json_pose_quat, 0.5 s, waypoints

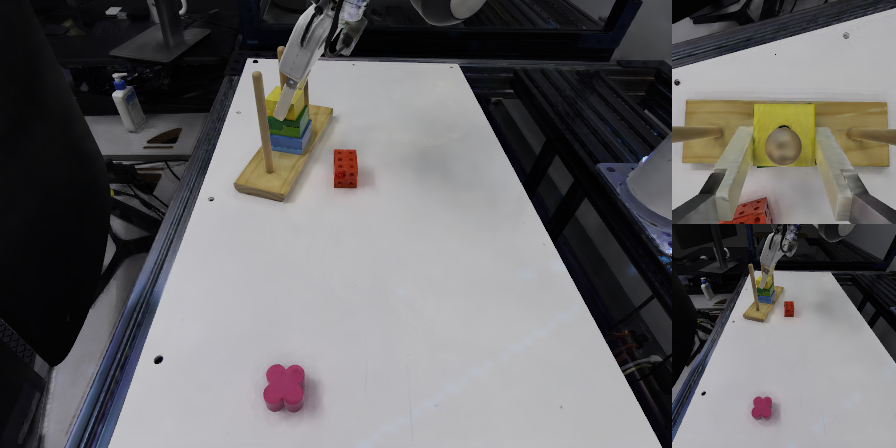R 629 -137 98, 41 -11 -91, -27 -96 -1, 50. Camera 563 449 416, -2 -69 -72, -100 1 3
{"arm": {"position": [0.629, -0.137, 0.098], "rotation": [0.025, 0.967, -0.134, 0.214], "gripper": 0.050}}

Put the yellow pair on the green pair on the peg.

{"arm": {"position": [0.627, -0.137, 0.102], "rotation": [0.025, 0.967, -0.136, 0.213], "gripper": 0.078}}
